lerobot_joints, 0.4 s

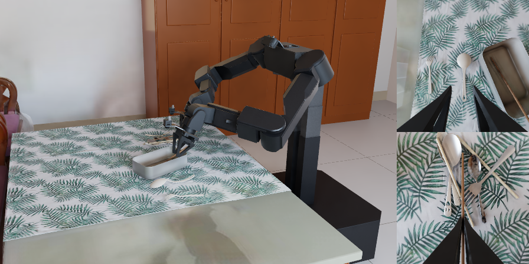R joints -50 44 79 -114 -77 -76 46, 417 -232 42, 40 -6 -92, -16 -99 0, 4. L joints 56 -29 -63 87 48 51 -74, 573 183 127, 50 5 -87, 3 -100 -4, 40. Camera 1042 1681 782, -33 -88 -34, -94 35 0
{"right_j1.pos": -50.2, "right_j2.pos": 44.1, "right_j3.pos": 78.9, "right_j4.pos": -113.7, "right_j5.pos": -77.3, "right_j6.pos": -75.9, "right_j7.pos": 45.9, "right_grip.pos": 4, "left_j1.pos": 56.5, "left_j2.pos": -28.7, "left_j3.pos": -62.8, "left_j4.pos": 87.2, "left_j5.pos": 48.3, "left_j6.pos": 50.6, "left_j7.pos": -73.9, "left_grip.pos": 40}

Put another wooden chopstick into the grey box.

{"right_j1.pos": -58.6, "right_j2.pos": 46.6, "right_j3.pos": 82.5, "right_j4.pos": -122.4, "right_j5.pos": -77.1, "right_j6.pos": -83.3, "right_j7.pos": 52.8, "right_grip.pos": 0, "left_j1.pos": 56.5, "left_j2.pos": -28.7, "left_j3.pos": -62.8, "left_j4.pos": 87.2, "left_j5.pos": 48.3, "left_j6.pos": 50.6, "left_j7.pos": -73.9, "left_grip.pos": 41}
